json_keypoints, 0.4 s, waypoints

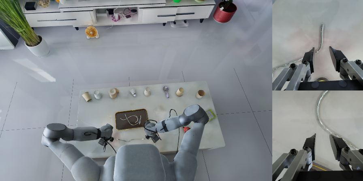R 276 -130 49, 0 0 -100, -59 81 0, 30. L 266 223 46, 0 1 -100, 55 83 1, 29. Camera 41 12 1477, 44 -2 -90, -3 -100 1
{"right": {"points": [275.9, -130.1, 168.8, 291.0, -150.0, 48.9, 261.8, -109.9, 48.8]}, "left": {"points": [265.7, 221.6, 165.7, 279.4, 243.3, 45.9, 252.3, 202.1, 45.5]}}

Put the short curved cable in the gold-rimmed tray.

{"right": {"points": [244.3, -166.3, 164.2, 259.5, -185.7, 44.1, 230.1, -145.3, 44.3]}, "left": {"points": [260.2, 225.4, 162.8, 275.5, 245.5, 42.9, 244.9, 206.0, 42.8]}}
